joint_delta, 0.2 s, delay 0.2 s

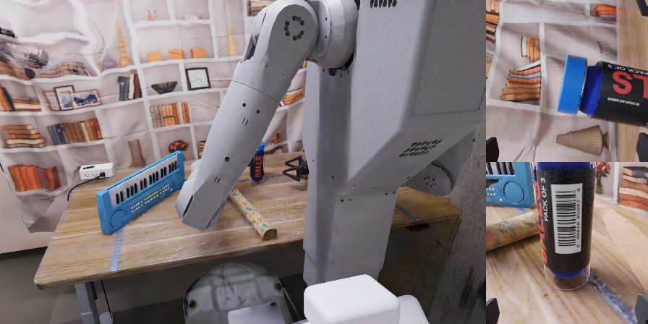R joints 3 -16 17 78 -11 14 46, 519 -31 81, 47 88 -9, 88 -48 -2, 89. L joints -8 29 -12 -90 -62 -46 -10, 518 167 176, 58 -82 3, -14 -14 -98, 89. Camera -706 495 678, 89 -24 -40, -26 -97 0

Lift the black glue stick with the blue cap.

R474506511468495524527500 L514555443502322594339499
